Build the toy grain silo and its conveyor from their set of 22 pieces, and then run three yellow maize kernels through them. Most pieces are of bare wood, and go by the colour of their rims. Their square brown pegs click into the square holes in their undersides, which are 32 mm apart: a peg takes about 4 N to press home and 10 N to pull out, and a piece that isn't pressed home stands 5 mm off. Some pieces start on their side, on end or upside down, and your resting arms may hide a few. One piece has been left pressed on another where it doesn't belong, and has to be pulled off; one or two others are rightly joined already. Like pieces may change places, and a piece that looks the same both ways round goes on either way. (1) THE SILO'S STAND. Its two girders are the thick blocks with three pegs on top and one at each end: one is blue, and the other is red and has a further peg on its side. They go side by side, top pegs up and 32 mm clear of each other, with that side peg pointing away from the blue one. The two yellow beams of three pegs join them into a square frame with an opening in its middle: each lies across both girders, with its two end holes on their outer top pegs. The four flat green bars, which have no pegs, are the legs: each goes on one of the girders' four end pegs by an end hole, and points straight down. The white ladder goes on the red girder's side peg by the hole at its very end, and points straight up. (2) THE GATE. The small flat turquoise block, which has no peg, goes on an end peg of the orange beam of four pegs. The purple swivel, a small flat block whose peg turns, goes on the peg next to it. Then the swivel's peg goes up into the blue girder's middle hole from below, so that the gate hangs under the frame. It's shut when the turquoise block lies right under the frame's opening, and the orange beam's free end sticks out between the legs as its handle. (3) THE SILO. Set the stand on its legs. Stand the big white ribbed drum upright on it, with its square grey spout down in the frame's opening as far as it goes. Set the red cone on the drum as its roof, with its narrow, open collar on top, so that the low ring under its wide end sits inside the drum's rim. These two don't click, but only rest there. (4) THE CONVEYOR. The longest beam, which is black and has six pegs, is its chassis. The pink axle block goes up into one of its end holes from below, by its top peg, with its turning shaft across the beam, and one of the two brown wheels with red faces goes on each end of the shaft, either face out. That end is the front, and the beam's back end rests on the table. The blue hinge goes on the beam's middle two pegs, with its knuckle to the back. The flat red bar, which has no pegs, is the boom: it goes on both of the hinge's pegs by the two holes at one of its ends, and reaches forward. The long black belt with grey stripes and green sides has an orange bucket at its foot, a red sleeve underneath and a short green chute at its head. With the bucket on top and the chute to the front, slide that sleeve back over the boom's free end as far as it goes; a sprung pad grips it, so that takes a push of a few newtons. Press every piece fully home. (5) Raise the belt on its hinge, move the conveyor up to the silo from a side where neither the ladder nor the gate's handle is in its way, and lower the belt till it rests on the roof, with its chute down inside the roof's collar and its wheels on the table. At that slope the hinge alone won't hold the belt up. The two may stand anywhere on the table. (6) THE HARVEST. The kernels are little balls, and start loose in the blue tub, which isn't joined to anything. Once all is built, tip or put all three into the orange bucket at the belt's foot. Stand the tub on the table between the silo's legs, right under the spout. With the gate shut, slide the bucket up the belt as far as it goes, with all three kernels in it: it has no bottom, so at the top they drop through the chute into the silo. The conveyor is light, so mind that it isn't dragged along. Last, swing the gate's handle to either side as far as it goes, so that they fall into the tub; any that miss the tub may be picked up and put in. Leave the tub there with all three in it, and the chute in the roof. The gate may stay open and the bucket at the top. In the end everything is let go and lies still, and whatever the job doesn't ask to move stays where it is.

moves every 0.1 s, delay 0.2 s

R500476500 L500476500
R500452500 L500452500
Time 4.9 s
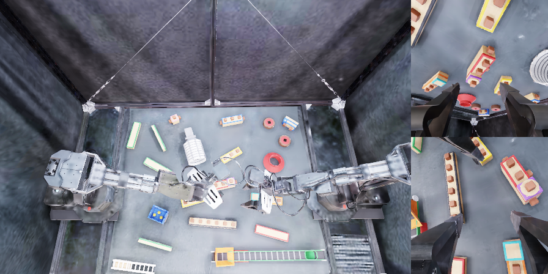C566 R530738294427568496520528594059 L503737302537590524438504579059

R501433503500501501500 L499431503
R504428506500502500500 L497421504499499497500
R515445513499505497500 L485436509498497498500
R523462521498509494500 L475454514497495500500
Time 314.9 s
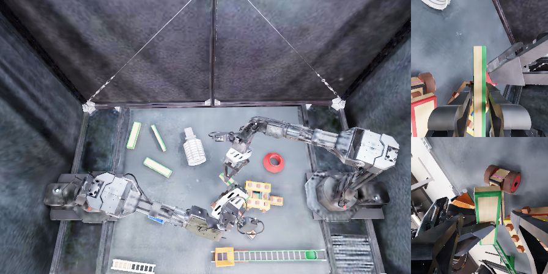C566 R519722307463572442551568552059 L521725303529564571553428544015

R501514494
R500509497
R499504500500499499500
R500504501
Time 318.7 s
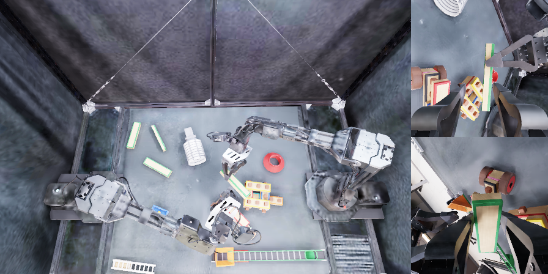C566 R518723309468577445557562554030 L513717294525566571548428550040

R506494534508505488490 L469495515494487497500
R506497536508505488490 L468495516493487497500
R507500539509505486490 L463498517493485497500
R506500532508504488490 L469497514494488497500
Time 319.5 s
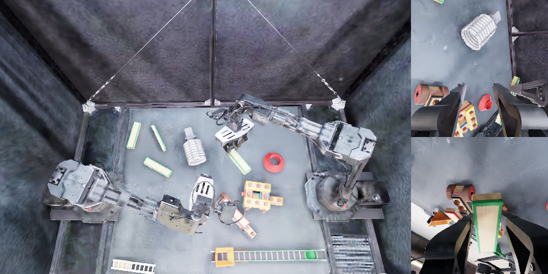C566 R521720332490593464578530555030 L492715304510575566521434572040

R506522529507504491490 L471500512494489498500
R507530530507504489490 L469500513494487497500
R505533526506504492490 L468500515494487497500
R504537520505503494490 L468501514493487498500
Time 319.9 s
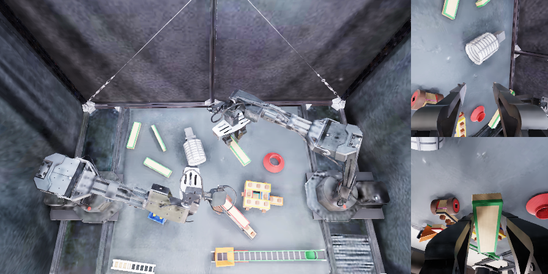C566 R523725341501596471583515554030 L482713308505579561507439579040

R504539515504502495490 L468501514493487498500
R505529510503502496490 L477501510496491499500
R506529510502502496490 L477501509496491499500
R506534511503502496490 L474503510495490499500
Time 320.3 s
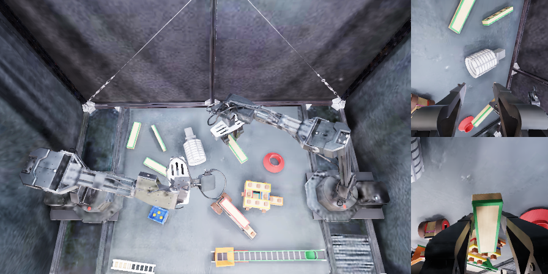C566 R523736347506597476585508552030 L474712312500583556493444583040

R507541512503502495490 L470502512494488498500
R506529510503502496490 L478503510496491499500
R506529508502502497490 L474503511495489499500
R505534506501501498490 L467503513493486498500
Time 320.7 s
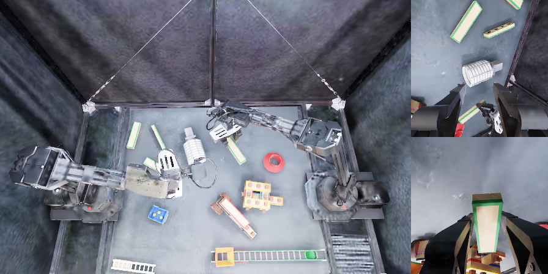C566 R524749350509597479586503551030 L465711316497586550479450584040

R505528505 L471503512494488498500
R505520503 L469503513493487498500
R505515503 L466504513492486498500
R505511503 L471504511493488499500
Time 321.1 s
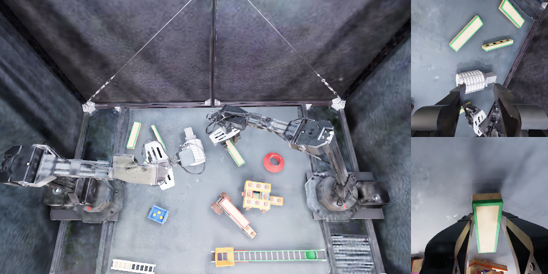C566 R524759351510597479587501550030 L456710320494590544465457583040

R505506503 L470504512493487499500
R505502502 L466504512492486499500
R505501503 L472505511493488499500
R505500502 L471505511493487499500
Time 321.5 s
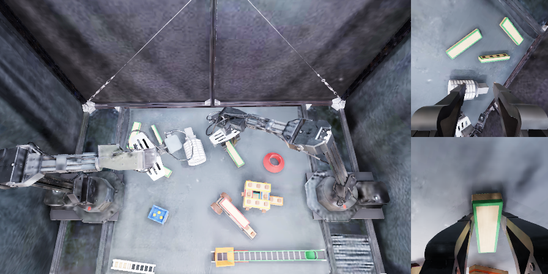C566 R524762351510597479587501549030 L446709325493593535450466580040

R505500503 L467505512491486498500
R505501502 L473505510493489500500
R504500503 L471505511492488499500
R504500503 L468505510491488499500
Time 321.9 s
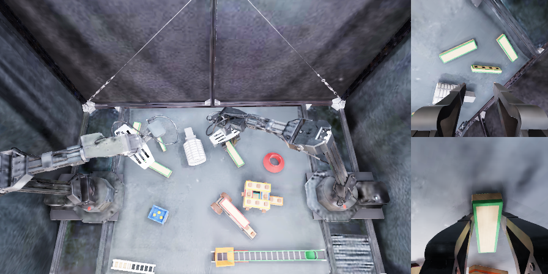C566 R524762351510597479587501550030 L436708330493596527435475571040

R504500503 L473505510492489499500
R504500503 L472505511492488499500
R504500502 L470505511490487498500
R504500503 L475505509491489499500
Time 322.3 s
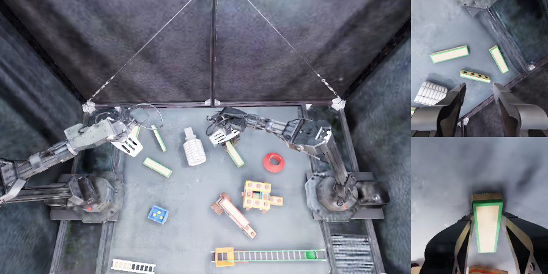C566 R524762351510597479587501550030 L427707334494598520424482563040

R504500503 L475505509491488499500
R504500503 L478506508491490498500
R504500503 L476505510491489498500
R504500503 L485505506493493499500
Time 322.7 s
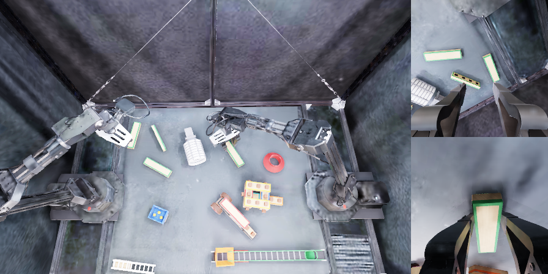C566 R524762351510597479587501550030 L417706338496599511414491551040

R504500503 L490504504494495499500
R505500503 L492503504494497499500
R504500503 L490503506494495499500
R504500503 L492502506495496498500
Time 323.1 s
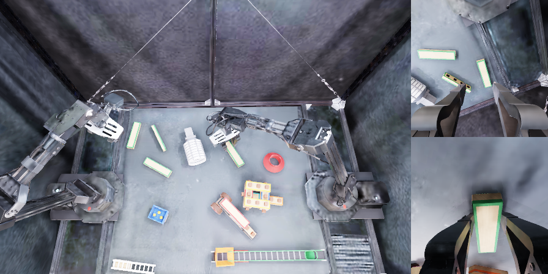C566 R524762351510597479587501550030 L410706340498600505409496542040

R504500503 L495503505495497499500
R504500503 L496503505496498499500
R504500503 L496503505496498499500
R504500503 L496503505496498499500
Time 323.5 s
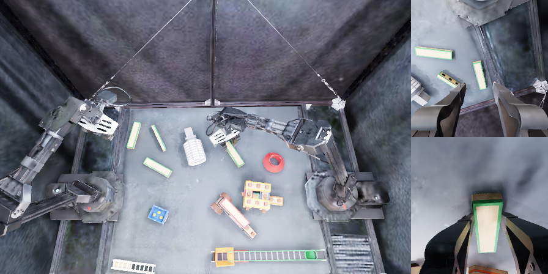C566 R524762351510597479587501550030 L406706342499600502407498536040

R504500502 L497503504496499499500
R504500502 L500503503496500499500
R504500503 L502503502497501500500
R504500503 L503504502497501500500
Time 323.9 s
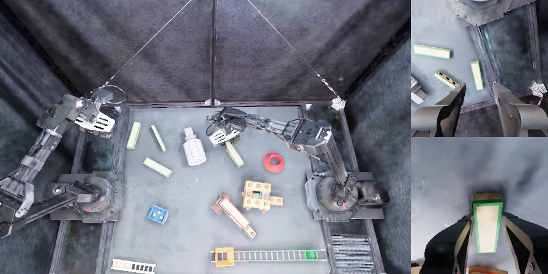C566 R524762351510597479587501550030 L404706343500600500406500533040

R504500503 L503504502
R504500503 L503504502497501500500
R504500502 L502502501
R504500503 L502501501
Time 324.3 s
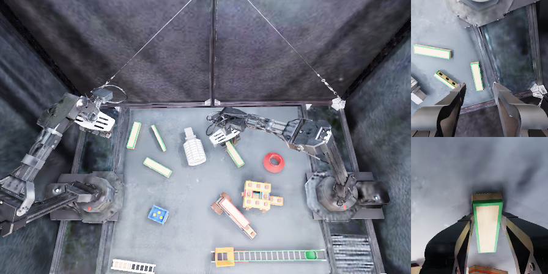C566 R524762351510597479587501550030 L404706343500600499405500532040

R504500503
R504500503
R504500502
R504500503
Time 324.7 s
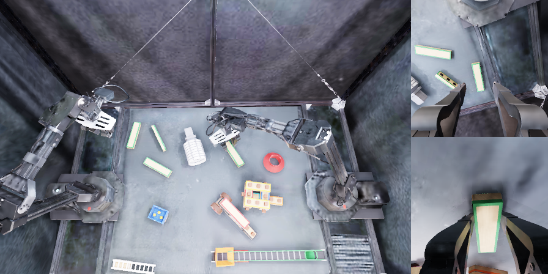C566 R524762351510597479587501550030 L404706343501600498406501533040

R502501501501500499526
R501501500500500500526
R499499501501500500522
R497496503501500501505
R496483506 L510510506498494500500
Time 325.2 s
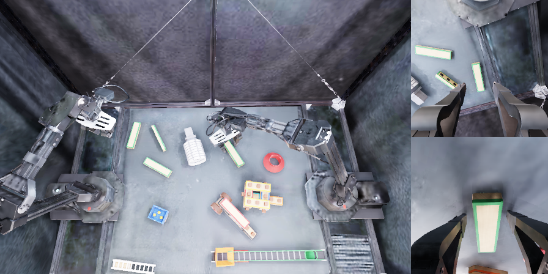C566 R524762351510597479587501550052 L404706343501600498406501533040

R494467508 L520519512496487500500
R495470508 L519516510497489500500
R506468506503501502500 L520516509497490500500
R515463505504502503500 L523518511496488500500
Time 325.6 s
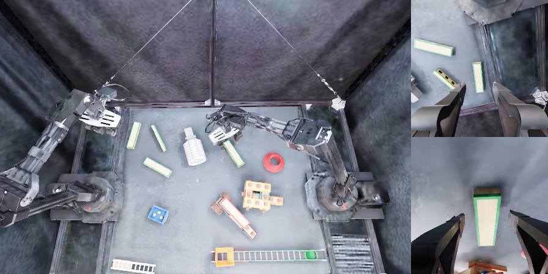C566 R523758352511597478587501550054 L408710346501600494403502524040

R519465504504502503500 L521517511497488499500
R526471501504502502500 L521516510497489499500
R533476497503502501500 L521516510497488499500
R537477495503502501500 L523518510496488500500
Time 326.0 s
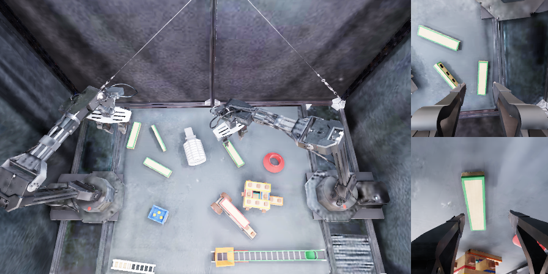C566 R528749353510598481587501548054 L414716350502599490401503510040

R538477496504503502500 L523518511496488500500
R537475497504503503500 L524517511496487500500
R535476497504502502500 L523517511497487500500
R536477497504502502500 L523517511497487500500
